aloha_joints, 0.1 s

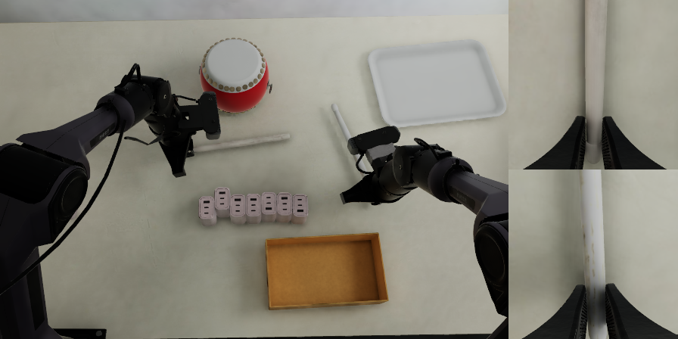R joints 6 109 -50 9 26 -14, 323 -219 30, 17 6 -98, 35 -94 0, 12. L joints -20 125 -84 -10 47 68, 398 148 20, 4 -17 -99, -98 -20 -1, 12. Camera 17 -13 858, 38 3 -93, 5 -100 -1
[-0.349, 2.179, -1.459, -0.181, 0.829, 1.187, 0.12, 0.101, 1.900, -0.879, 0.151, 0.452, -0.241, 0.12]

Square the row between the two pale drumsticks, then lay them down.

[-0.350, 2.096, -1.512, -0.166, 0.968, 1.162, 0.00, 0.100, 1.770, -0.963, 0.119, 0.676, -0.245, 0.00]
